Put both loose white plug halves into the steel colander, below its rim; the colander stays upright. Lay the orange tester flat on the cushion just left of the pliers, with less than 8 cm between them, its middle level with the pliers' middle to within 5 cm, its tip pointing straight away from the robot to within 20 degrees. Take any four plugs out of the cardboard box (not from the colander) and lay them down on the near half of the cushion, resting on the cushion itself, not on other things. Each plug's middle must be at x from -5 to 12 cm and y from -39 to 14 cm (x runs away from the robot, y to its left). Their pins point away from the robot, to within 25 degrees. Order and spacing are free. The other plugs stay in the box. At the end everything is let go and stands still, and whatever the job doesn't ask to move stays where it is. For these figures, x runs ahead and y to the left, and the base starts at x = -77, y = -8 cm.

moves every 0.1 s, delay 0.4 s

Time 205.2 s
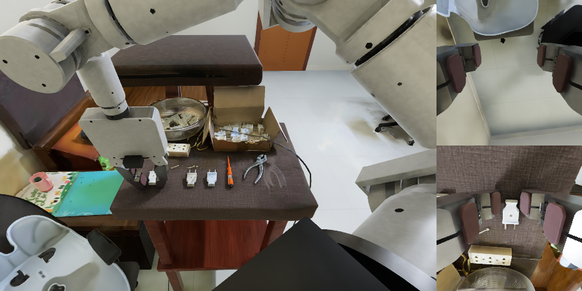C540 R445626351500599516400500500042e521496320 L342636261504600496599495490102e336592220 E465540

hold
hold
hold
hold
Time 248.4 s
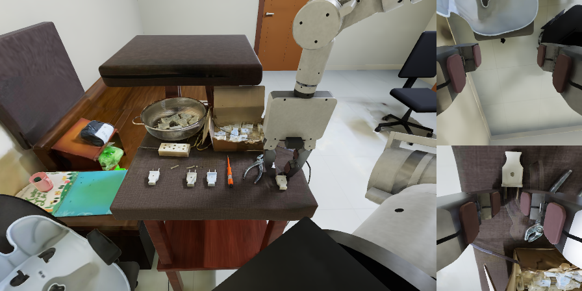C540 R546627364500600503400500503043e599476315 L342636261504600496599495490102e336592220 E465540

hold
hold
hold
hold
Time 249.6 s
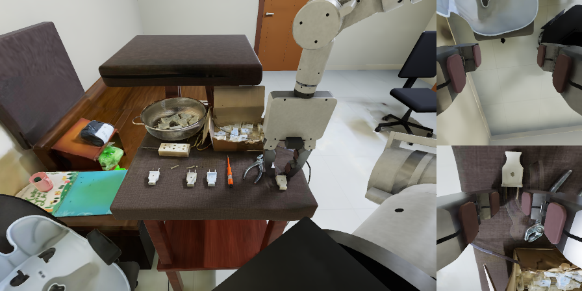C540 R546627364500600503400500503044e599476315 L342636261504600496599495490102e336592220 E465540

hold
hold
hold
hold
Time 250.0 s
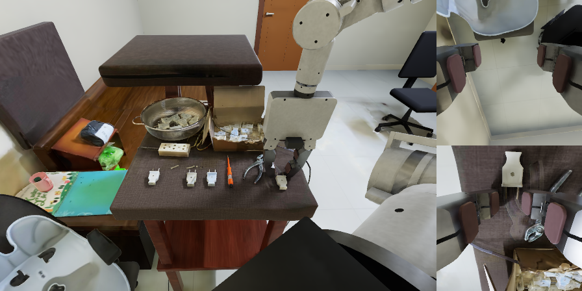C540 R546627364500600503400500503045e599476315 L342636261504600496599495490102e336592220 E465540

hold
hold
hold
hold
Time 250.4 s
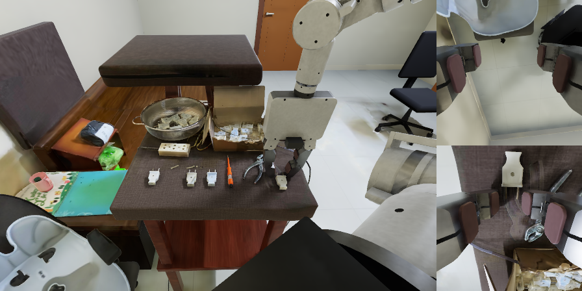C540 R546627364500600503400500503046e599476315 L342636261504600496599495490102e336592220 E465540

hold
hold
hold
R500500500500500500505
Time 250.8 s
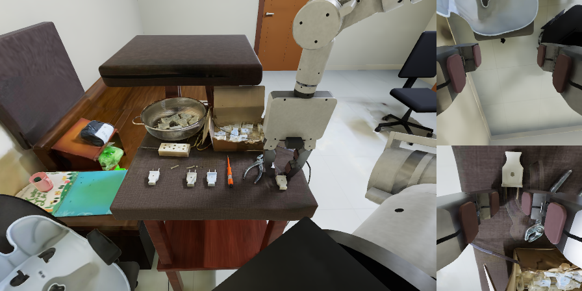C540 R546627364500600503400500503048e599476315 L342636261504600496599495490102e336592220 E465540

hold
hold
hold
hold
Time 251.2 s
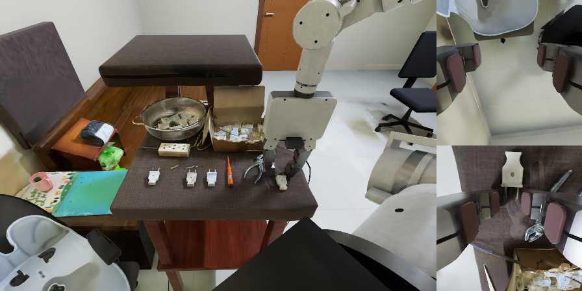C540 R546627364500600503400500503048e599476315 L342636261504600496599495490102e336592220 E465540

hold
hold
hold
hold
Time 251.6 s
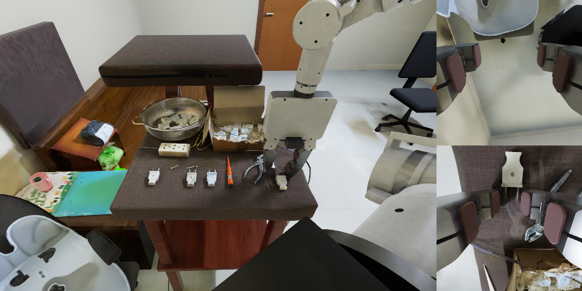C540 R546627364500600503400500503047e599476315 L342636261504600496599495490102e336592220 E465540

R500500500500500500505
hold
R502486503
R505473505499500501500
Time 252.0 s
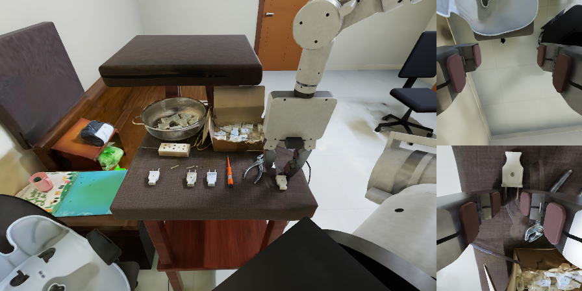C540 R546627364500600503400500503046e599476315 L342636261504600496599495490102e336592220 E465540

R510475512499483502500
R515481518500467502500
R518486520500463503500e537517511
R520489521499462503500e534519512
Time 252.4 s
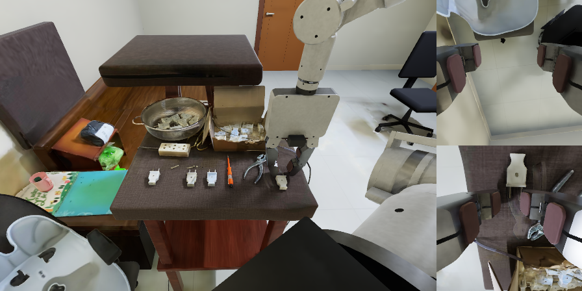C540 R548622364501600502400501503047e603477315 L342636261504600496599495490102e336592220 E465540

R522489522500462502500
R521490521501462502500
R518493522501463503500
R515496523501463503500
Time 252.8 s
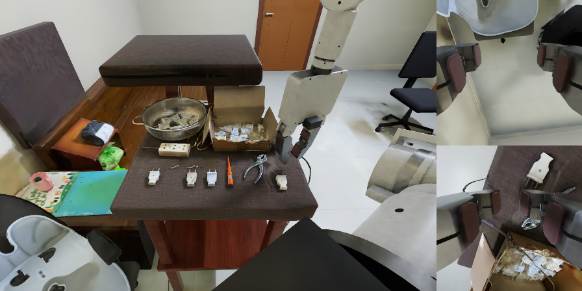C540 R557615373497600501414498448045e619484319 L342636261504600496599495490102e336592220 E465540

R507504521501468502500e509514515
R500511519501474502500e500508514
R501514511500487501500
R500515503
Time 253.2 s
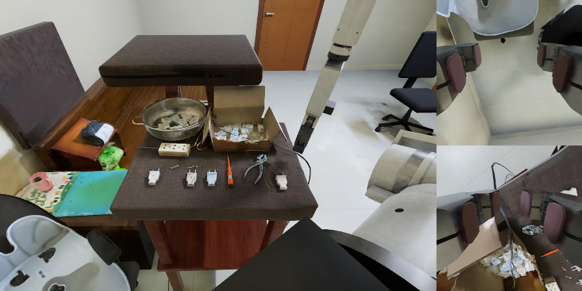C540 R566612382494600501459498409043e630494326 L342636261504600496599495490102e336592220 E465540

R500508500
R500502499
hold
hold
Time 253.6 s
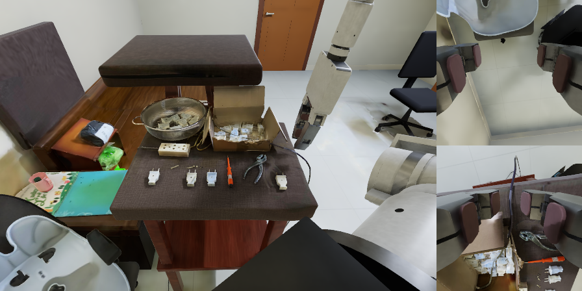C540 R565617388491600500482499402043e632497330 L342636261504600496599495490102e336592220 E465540

hold
hold
R500500500500500500505
hold
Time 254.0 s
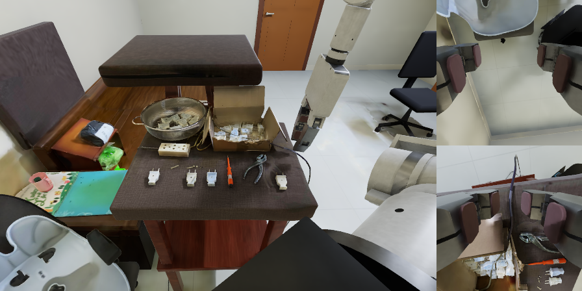C540 R565617388491600500482499402045e632498331 L342636261504600496599495490102e336592220 E465540

hold
hold
hold
hold
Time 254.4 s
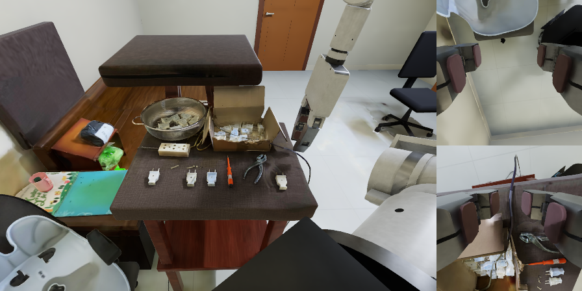C540 R565617388491600500482499402044e632498331 L342636261504600496599495490102e336592220 E465540

hold
hold
hold
hold
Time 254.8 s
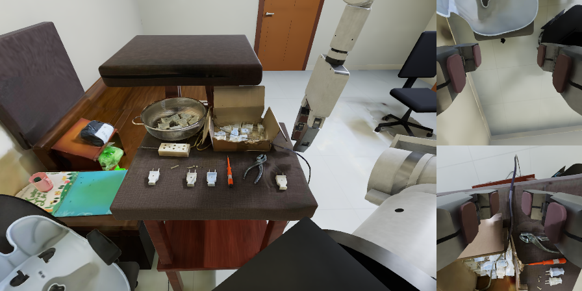C540 R565617388491600500482499402045e632498331 L342636261504600496599495490102e336592220 E465540

hold
hold
hold
hold
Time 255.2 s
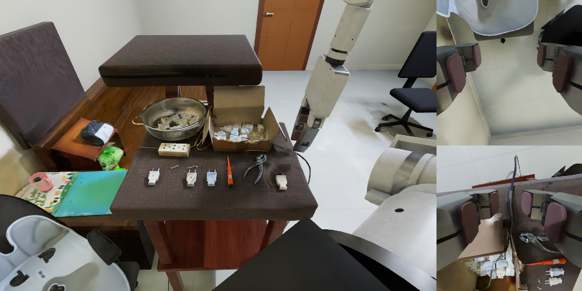C540 R565617388491600500482499402047e632498331 L342636261504600496599495490102e336592220 E465540

hold
hold
hold
hold
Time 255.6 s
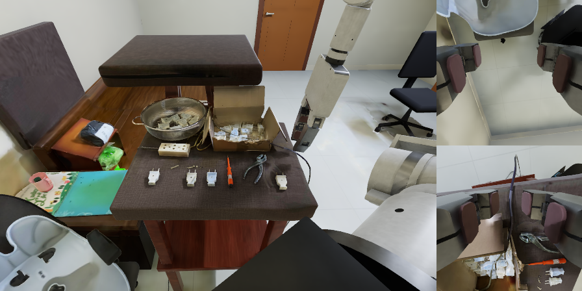C540 R565617388491600500482499402048e632498331 L342636261504600496599495490102e336592220 E465540

hold
hold
hold
hold
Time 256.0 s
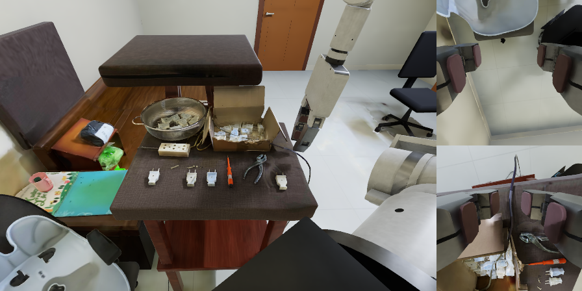C540 R565617388491600500482499402048e632498331 L342636261504600496599495490102e336592220 E465540

hold
hold
hold
hold
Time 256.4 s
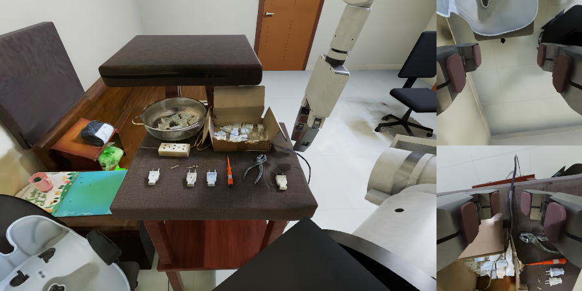C540 R565617388491600500482499402047e632498331 L342636261504600496599495490102e336592220 E465540

hold
hold
hold
hold
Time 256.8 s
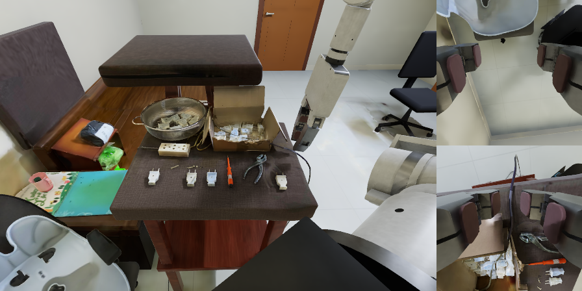C540 R565617388491600500482499402048e632498331 L342636261504600496599495490102e336592220 E465540

hold
hold
hold
hold
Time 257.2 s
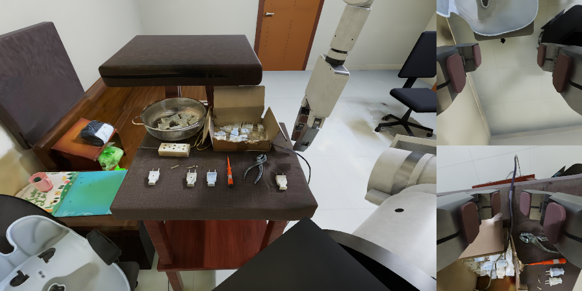C540 R565617388491600500482499402047e632498331 L342636261504600496599495490102e336592220 E465540

hold
hold
hold
hold
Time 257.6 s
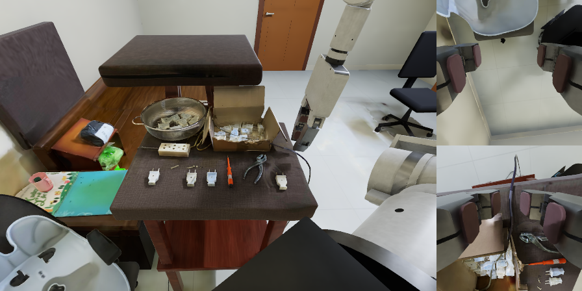C540 R565617388491600500482499402045e632498331 L342636261504600496599495490102e336592220 E465540

hold
hold
hold
hold
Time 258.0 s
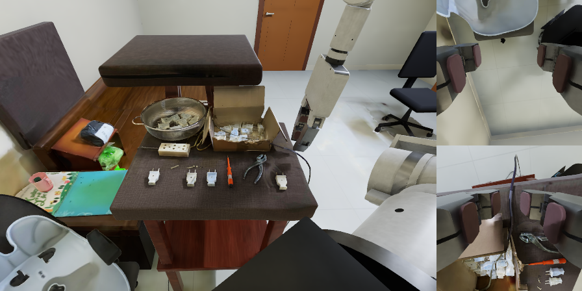C540 R565617388491600500482499402044e632498331 L342636261504600496599495490102e336592220 E465540

hold
hold
hold
hold
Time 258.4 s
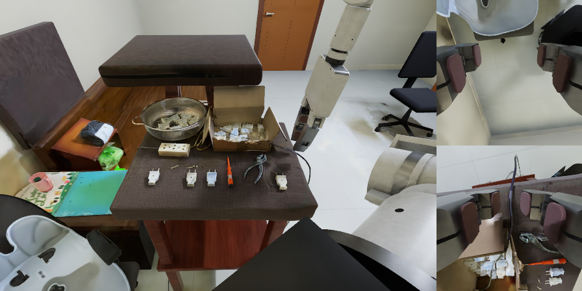C540 R565617388491600500482499402044e632498331 L342636261504600496599495490102e336592220 E465540

hold
hold
hold
hold
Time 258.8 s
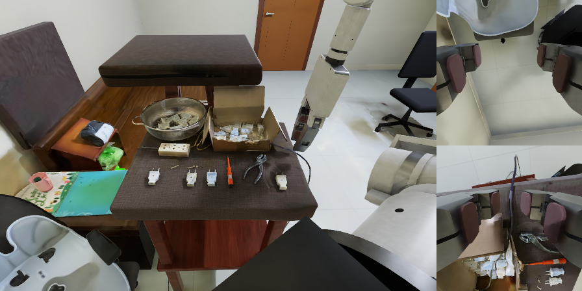C540 R565617388491600500482499402043e632498331 L342636261504600496599495490102e336592220 E465540

hold
hold
hold
hold
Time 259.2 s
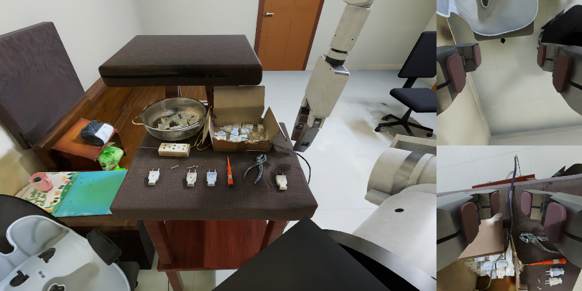C540 R565617388491600500482499402044e632498331 L342636261504600496599495490102e336592220 E465540

hold
hold
hold
R499509501500501499495
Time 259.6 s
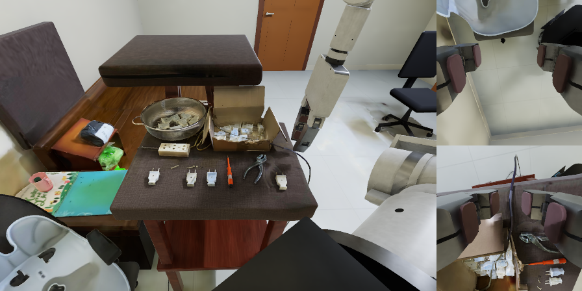C540 R565617388491600500482499402044e632498331 L342636261504600496599495490102e336592220 E465540

R497519501500501499492
R498520499
R499517499
R499511499500500500505
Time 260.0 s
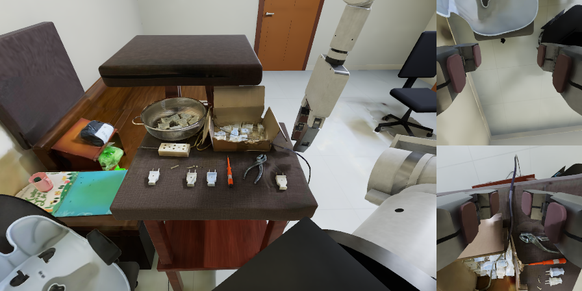C540 R564619388491600500481499402039e632498331 L342636261504600496599495490102e336592220 E465540

R500508499e494495500
R500505500500500500493e493494499
R501502500500500499495
hold
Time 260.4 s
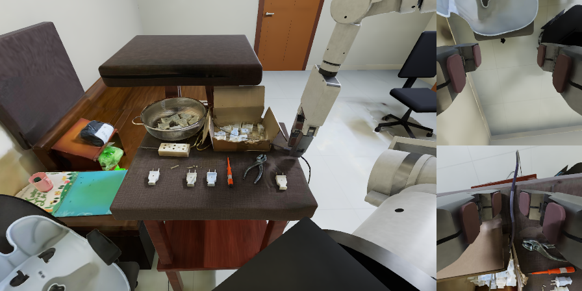C540 R564626388492600501481499402040e631498333 L342636261504600496599495490102e336592220 E465540

R500501500500500500492
R500501500500500500487
hold
R500500500500500500496
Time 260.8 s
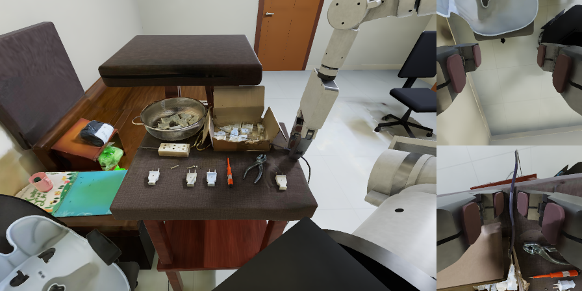C540 R564628388492600500480499402032e629497333 L342636261504600496599495490102e336592220 E465540

hold
R500500500500500500507
hold
hold
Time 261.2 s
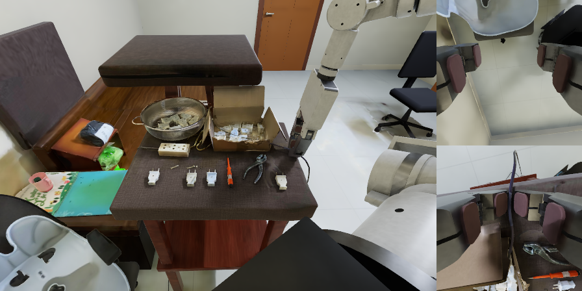C540 R564628388492600500481499402010e629497333 L342636261504600496599495490102e336592220 E465540

R500500500500500500506
hold
hold
hold
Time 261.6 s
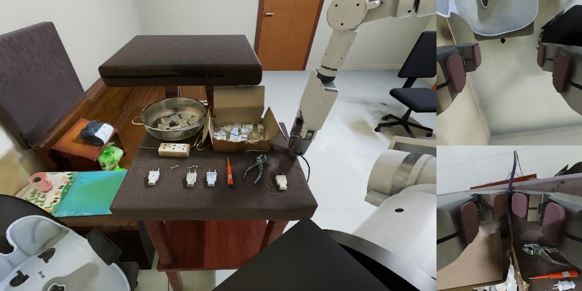C540 R564628388492600500481499402014e629497333 L342636261504600496599495490102e336592220 E465540

hold
hold
hold
hold
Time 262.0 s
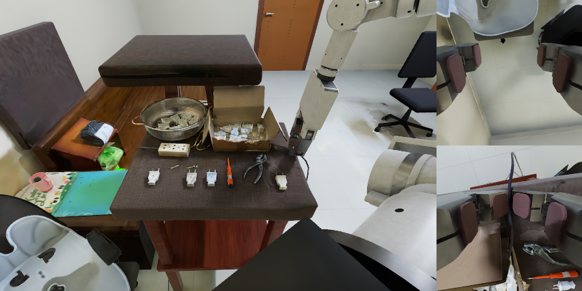C540 R564628388492600500481499402014e629497333 L342636261504600496599495490102e336592220 E465540

hold
hold
hold
hold
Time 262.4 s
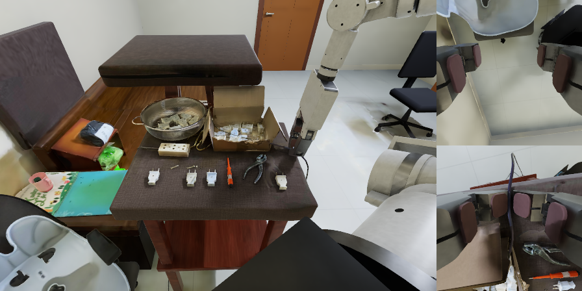C540 R564628388492600500481499402011e629497333 L342636261504600496599495490102e336592220 E465540

hold
hold
hold
R500500500500500500505
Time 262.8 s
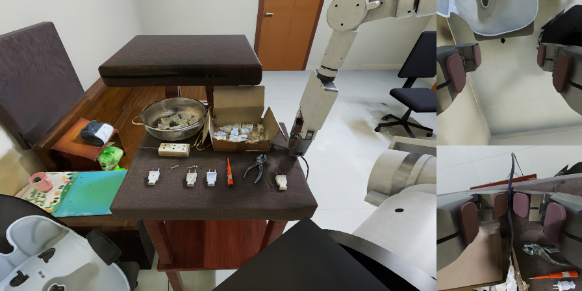C540 R564628388492600500481499402011e629497333 L342636261504600496599495490102e336592220 E465540

hold
hold
hold
hold
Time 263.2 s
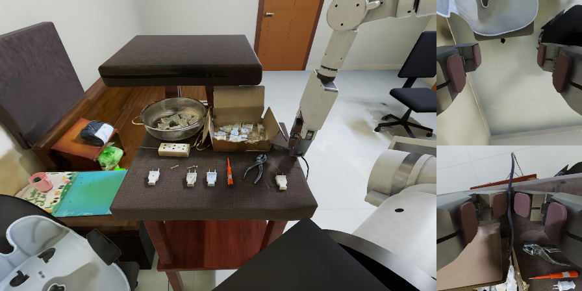C540 R564628388492600500481499402013e629497333 L342636261504600496599495490102e336592220 E465540

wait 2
R500498500
R500496500
R499491495499505500500
R498488489499510500500e494487486
R495485487499512500500e492484482
R495483487500513500500
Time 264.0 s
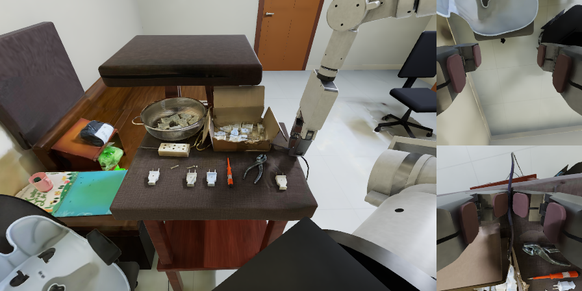C540 R564628388493600500481499402013e629496332 L342636261504600496599495490102e336592220 E465540

R493483486500513500500
R491483485499513500500
R492485488499512500500
R493487490499511500500e487485483
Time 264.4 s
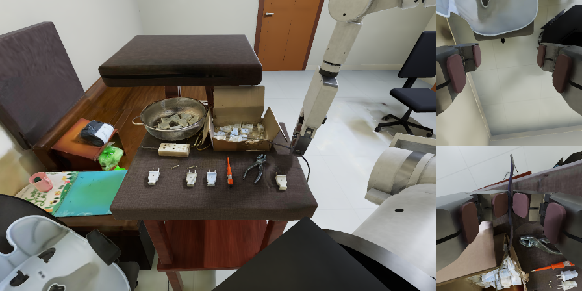C540 R562622383492600500464497407013e626492328 L342636261504600496599495490102e336592220 E465540

R497493494500505500500e490489488
R501497500
hold
hold
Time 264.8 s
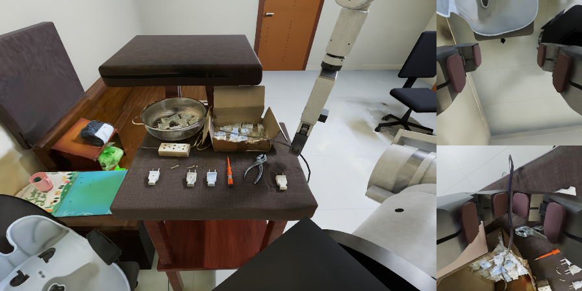C540 R558617376492600498447494415013e624488322 L342636261504600496599495490102e336592220 E465540

hold
R500505501
R500510501
R501511500
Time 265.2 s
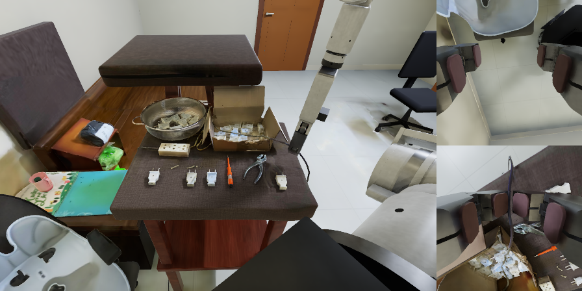C540 R558616376492600499446495416013e622486320 L342636261504600496599495490102e336592220 E465540

R501510501
R501508500
R501507500e492495498
R500504500500501500527e492495498
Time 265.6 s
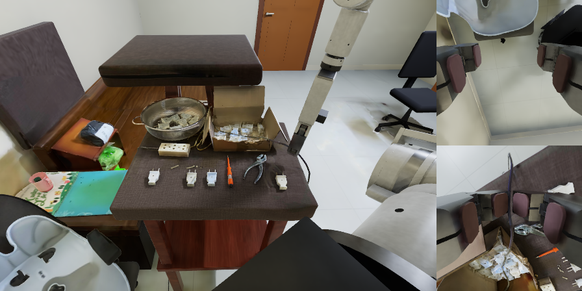C540 R558618377492600500447495416013e622486320 L342636261504600496599495490102e336592220 E465540

R501500500500501499527
R500499500500500500508
hold
hold
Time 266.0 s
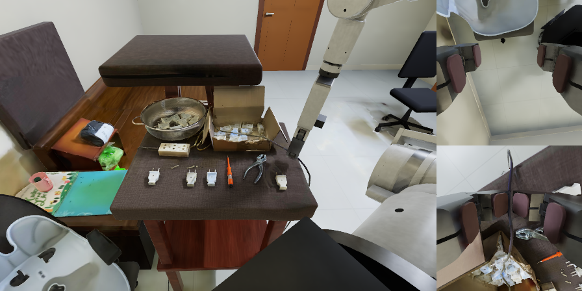C540 R559622377492600500446495416033e621486321 L342636261504600496599495490102e336592220 E465540

hold
R500500500500500500505
hold
hold
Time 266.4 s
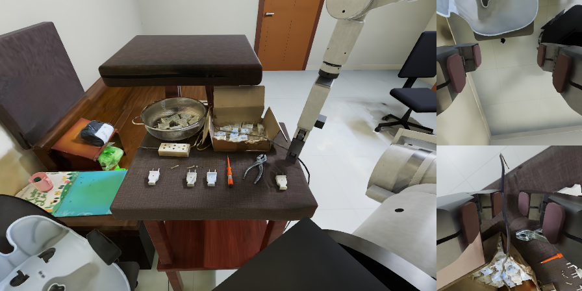C540 R559622377492600499446495416036e620485321 L342636261504600496599495490102e336592220 E465540

hold
hold
hold
hold
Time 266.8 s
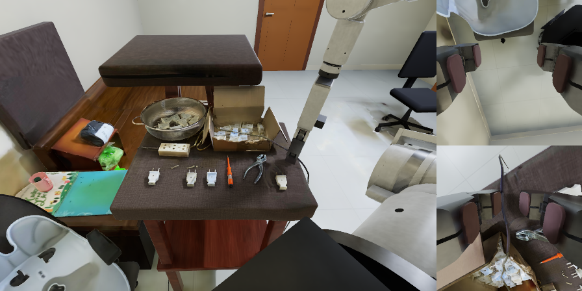C540 R559622377492600499446495416039e620485321 L342636261504600496599495490102e336592220 E465540

hold
hold
hold
R500500500500500500505
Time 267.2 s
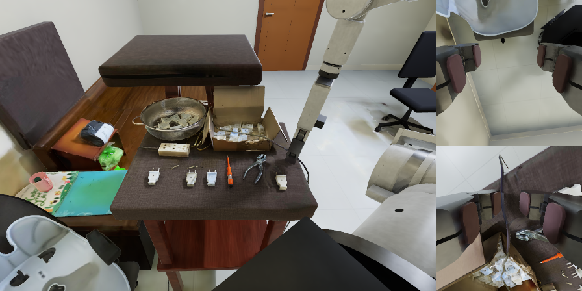C540 R559622377492600499446495416040e620485321 L342636261504600496599495490102e336592220 E465540

hold
hold
hold
hold
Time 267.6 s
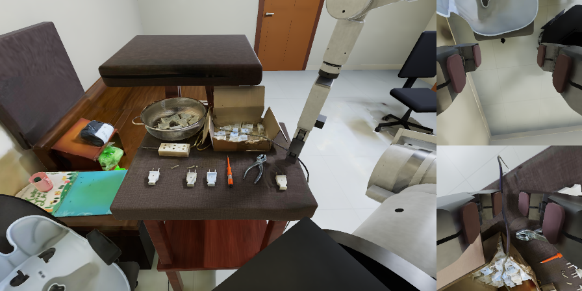C540 R559622377492600500446495416041e620485321 L342636261504600496599495490102e336592220 E465540

hold
hold
hold
hold
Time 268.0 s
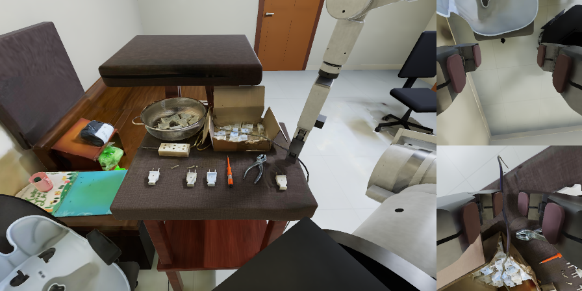C540 R559622377492600500446495416038e620485321 L342636261504600496599495490102e336592220 E465540

hold
hold
hold
hold
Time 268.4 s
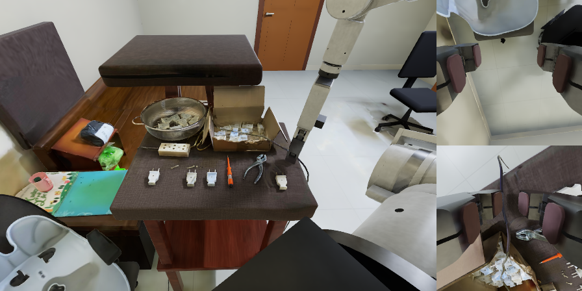C540 R559622377492600500446495416036e620485321 L342636261504600496599495490102e336592220 E465540

hold
hold
hold
hold
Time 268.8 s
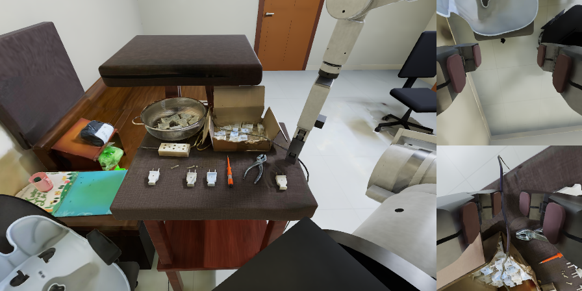C540 R559622377492600500446495416038e620485321 L342636261504600496599495490102e336592220 E465540

hold
hold
hold
hold
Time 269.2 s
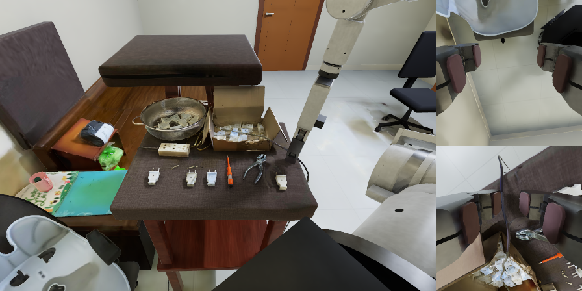C540 R559622377492600500446495416041e620485321 L342636261504600496599495490102e336592220 E465540

hold
hold
hold
hold
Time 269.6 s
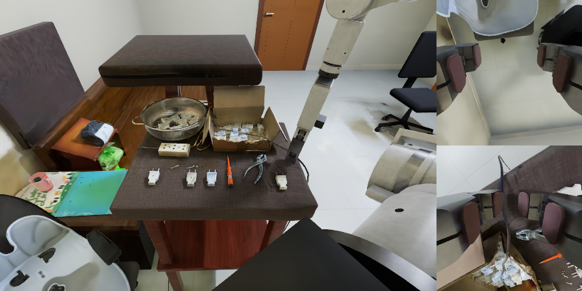C540 R559622377492600500446495416041e620485321 L342636261504600496599495490102e336592220 E465540

hold
hold
hold
hold
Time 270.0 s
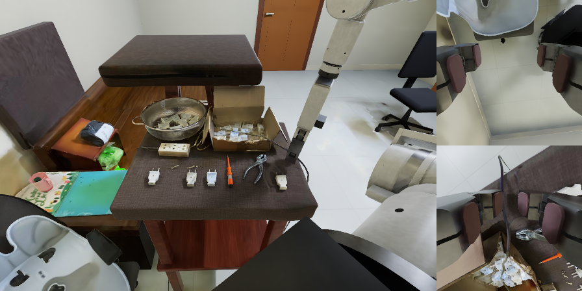C540 R559622377492600500446495416037e620485321 L342636261504600496599495490102e336592220 E465540

hold
hold
hold
hold
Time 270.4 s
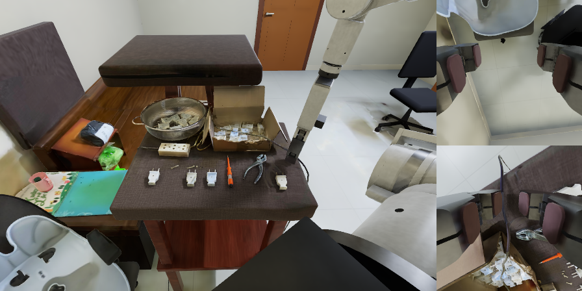C540 R559622377492600500446495416037e620485321 L342636261504600496599495490102e336592220 E465540

hold
hold
hold
hold
